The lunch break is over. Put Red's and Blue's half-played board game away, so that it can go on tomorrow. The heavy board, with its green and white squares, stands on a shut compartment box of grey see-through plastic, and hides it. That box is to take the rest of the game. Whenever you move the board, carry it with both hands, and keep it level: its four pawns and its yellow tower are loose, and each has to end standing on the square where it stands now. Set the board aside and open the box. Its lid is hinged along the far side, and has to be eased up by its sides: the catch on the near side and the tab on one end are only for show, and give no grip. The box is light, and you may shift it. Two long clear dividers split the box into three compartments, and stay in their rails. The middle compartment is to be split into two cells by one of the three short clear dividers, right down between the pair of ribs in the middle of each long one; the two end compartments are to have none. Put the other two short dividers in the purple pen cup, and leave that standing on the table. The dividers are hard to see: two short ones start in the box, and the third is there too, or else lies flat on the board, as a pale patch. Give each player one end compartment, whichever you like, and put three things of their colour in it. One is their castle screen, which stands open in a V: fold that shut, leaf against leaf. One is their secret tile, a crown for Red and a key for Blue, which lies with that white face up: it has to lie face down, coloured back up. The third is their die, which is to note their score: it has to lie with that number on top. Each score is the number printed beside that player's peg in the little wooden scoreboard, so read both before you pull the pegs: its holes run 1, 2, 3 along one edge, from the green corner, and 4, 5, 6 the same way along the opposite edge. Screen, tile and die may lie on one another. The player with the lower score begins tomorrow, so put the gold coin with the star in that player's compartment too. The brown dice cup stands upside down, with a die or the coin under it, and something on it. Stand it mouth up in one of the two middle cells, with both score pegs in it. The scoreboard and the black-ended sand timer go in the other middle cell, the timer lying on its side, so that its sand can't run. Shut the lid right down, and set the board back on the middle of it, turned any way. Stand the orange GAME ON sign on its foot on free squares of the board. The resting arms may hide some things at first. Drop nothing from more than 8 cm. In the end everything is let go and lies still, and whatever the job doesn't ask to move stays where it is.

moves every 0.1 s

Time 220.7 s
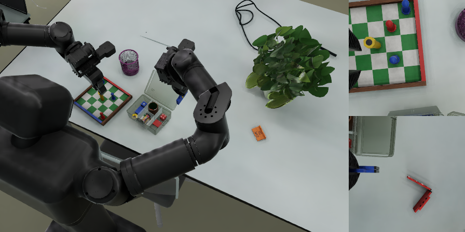C559 R507765435520597515584491446004e525685352 L423781447508599506571498429025e341701441

R468494504500502502497
R464496503
R465497503500500501497
R463498503500501502497
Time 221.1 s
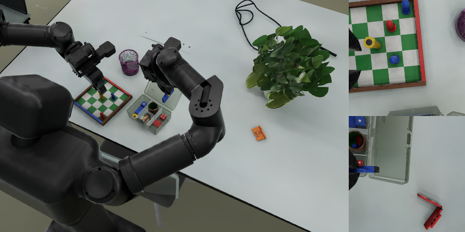C559 R492764436518597514583493444004e522685357 L423781447508599506571498429025e341701441

R464498503
R464501503501501502497
R464505503
R469507502500501502497
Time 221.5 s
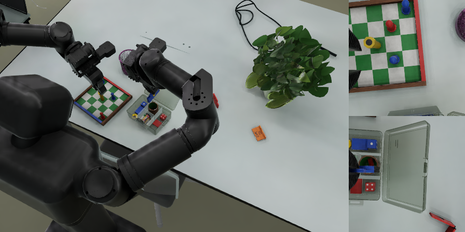C559 R478766437515598514582496443004e518686362 L423781447508599506571498429025e341701441

R472514502e493515513
R476520503500501502497e494520512
R476523500499501503497
R487512501
